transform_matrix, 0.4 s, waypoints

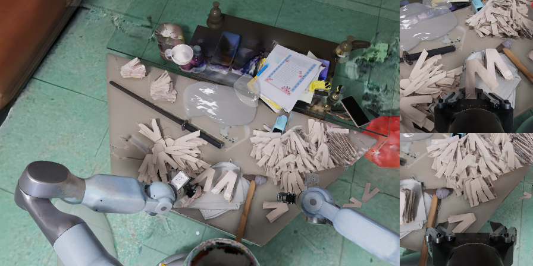R 342 -310 182, 26 -2 -97, -12 -99 -1, 92. L 411 58 138, 43 -37 -83, -71 -70 -6, 22. Camera 44 35 1409, 42 1 -91, 3 -100 0
right matrix: 0.959 -0.123 0.257 0.342 -0.121 -0.992 -0.023 -0.310 0.258 -0.009 -0.966 0.182; gripper: 0.092
left matrix: 0.556 -0.714 0.426 0.411 -0.616 -0.698 -0.366 0.058 0.558 -0.059 -0.828 0.138; gripper: 0.022

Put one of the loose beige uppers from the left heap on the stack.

right matrix: 0.966 -0.039 0.256 0.320 -0.038 -0.999 -0.009 -0.370 0.256 -0.001 -0.967 0.194
left matrix: 0.446 -0.810 0.381 0.405 -0.680 -0.583 -0.444 -0.009 0.582 -0.062 -0.811 0.140; gripper: 0.005
